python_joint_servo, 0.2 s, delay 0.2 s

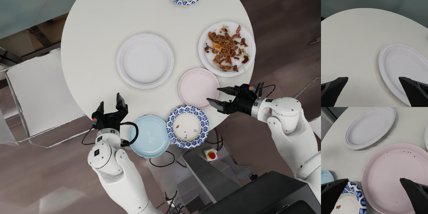R joints -130 -81 109 -139 30 58 21, 313 -168 130, 67 44 -60, 17 -87 -45, 66. L joints 93 -76 -95 -114 -43 59 8, 499 196 146, 76 -27 -59, -8 -94 33, 66. Camera 305 84 971, 8 -5 -100, -50 -86 0
right.servo_j([-2.268, -1.417, 1.897, -2.420, 0.522, 1.009, 0.360])
right.gripper.move(0.066)
left.servo_j([1.616, -1.320, -1.665, -1.984, -0.748, 1.035, 0.139])
left.gripper.move(0.066)

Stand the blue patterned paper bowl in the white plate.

right.servo_j([-2.248, -0.837, 1.817, -2.284, 1.553, 1.035, -0.214])
right.gripper.move(0.027)
left.servo_j([1.097, -1.028, -1.230, -1.450, -1.554, 1.034, 0.534])
left.gripper.move(0.026)
